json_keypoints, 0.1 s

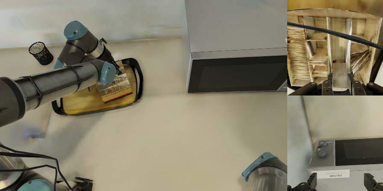R 368 -459 430, 47 0 -88, 3 100 1, 87. L 575 249 90, 13 -28 -95, 91 42 0, 32. Camera 7 0 876, 47 13 -87, 6 -99 -11
{"right": {"points": [311.3, -458.9, 535.9, 366.6, -513.1, 429.7, 369.5, -405.8, 430.7]}, "left": {"points": [559.5, 282.5, 204.0, 598.1, 259.3, 89.9, 551.4, 237.7, 90.1]}}

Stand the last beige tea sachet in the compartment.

{"right": {"points": [311.3, -458.9, 536.0, 366.6, -513.1, 429.7, 369.6, -405.7, 430.8]}, "left": {"points": [560.4, 282.6, 202.3, 602.9, 261.5, 87.9, 546.8, 235.5, 88.5]}}
